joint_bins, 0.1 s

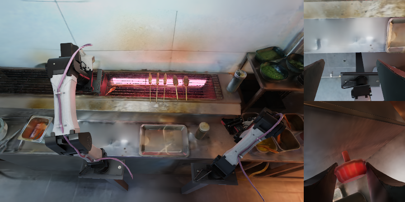R joints -46 128 31 60 -45 34, 329 -436 99, 90 10 -43, -34 -49 -80, 45. L joints 11 85 110 -87 6 10, 272 332 463, 47 -1 -88, -1 -100 1, 87. Camera -176 30 1063, 56 2 -83, 4 -100 0

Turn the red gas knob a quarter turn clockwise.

128 128 128 127 128 128 4 128 128 128 128 128 128 255
